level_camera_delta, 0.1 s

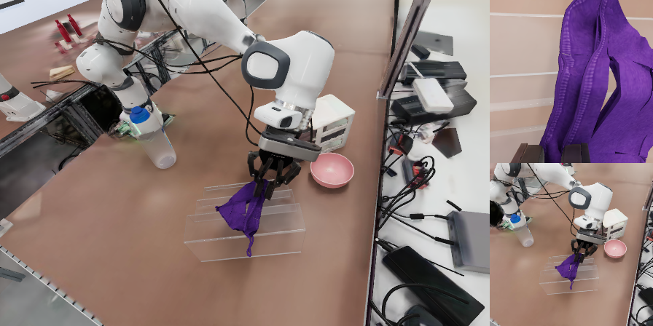R -11 485 316, -36 84 -40, -93 -35 11, 11. Camera 638, -9 75 65, 99 12 0

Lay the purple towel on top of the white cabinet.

R495427510502500502490
